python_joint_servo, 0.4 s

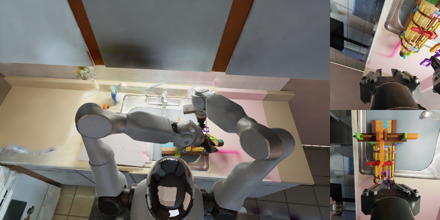R joints -89 -79 56 104 73 -28 -62, 398 -170 238, 0 -14 -99, 100 6 -1, 6. L joints 101 80 -95 -116 23 -22 8, 269 -234 288, 11 -63 -77, 93 33 -14, 29. Camera -95 11 1228, 52 3 -85, 6 -100 1
right.servo_j([-1.560, -1.386, 0.977, 1.820, 1.278, -0.480, -1.085])
right.gripper.move(0.006)
left.servo_j([1.768, 1.390, -1.658, -2.033, 0.404, -0.387, 0.145])
left.gripper.move(0.029)

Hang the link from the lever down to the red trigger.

right.servo_j([-1.541, -1.375, 0.979, 1.851, 1.284, -0.487, -1.074])
right.gripper.move(0.000)
left.gripper.move(0.031)
